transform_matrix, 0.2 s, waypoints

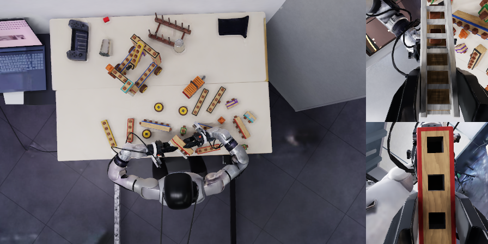R 189 -26 196, -25 94 23, 49 32 -81, 31. L 185 20 212, 2 -93 -36, 49 32 -81, 31. Camera 240 -24 1505, 5 -1 -100, -9 -100 0
right matrix: 0.837 0.488 -0.248 0.189 0.091 0.323 0.942 -0.026 0.539 -0.811 0.226 0.196; gripper: 0.031
left matrix: -0.873 0.488 0.019 0.185 0.161 0.325 -0.932 0.020 -0.461 -0.810 -0.362 0.212; gripper: 0.031

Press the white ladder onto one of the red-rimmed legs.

right matrix: 0.834 0.500 -0.233 0.191 0.076 0.314 0.946 -0.029 0.546 -0.807 0.224 0.197; gripper: 0.000
left matrix: -0.873 0.488 0.020 0.185 0.160 0.324 -0.932 0.020 -0.462 -0.810 -0.361 0.212; gripper: 0.000
